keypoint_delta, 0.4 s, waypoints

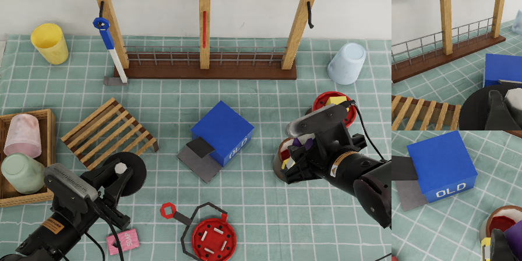R 175 658 267, -22 79 57, 91 -5 42, 30. L -141 662 226, 56 26 78, 81 0 -58, 21. Camera 862, -2 91 41, 100 2 0

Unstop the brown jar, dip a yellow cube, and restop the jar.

R456527413455490458420492480 L500500500490500507510500493
